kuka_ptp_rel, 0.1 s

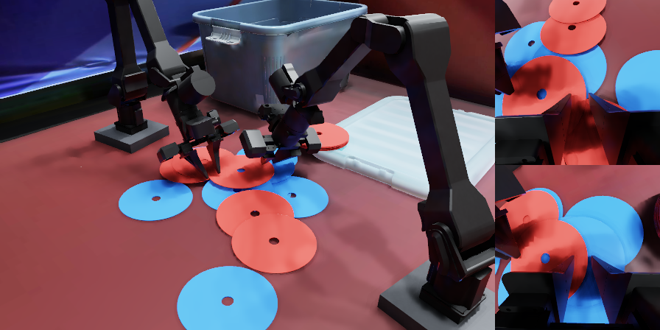R joints -9 121 74 -12 -7 6, 130 44 30, 4 53 -85, 93 -32 -16, 26. L joints -10 90 28 8 2 18, 3 104 27, -2 -59 -81, -96 25 -16, 26. Camera -516 -527 499, 62 62 -49, 71 -71 0

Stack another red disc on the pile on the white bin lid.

R: PTP_REL {A1 0.15, A2 -0.02, A3 0.03, A4 -0.07, A5 0.08, A6 0.16}
R: GRIP(25.7)
L: PTP_REL {A1 0.30, A2 0.08, A3 0.04, A4 0.05, A5 0.22, A6 0.27}
L: GRIP(25.5)
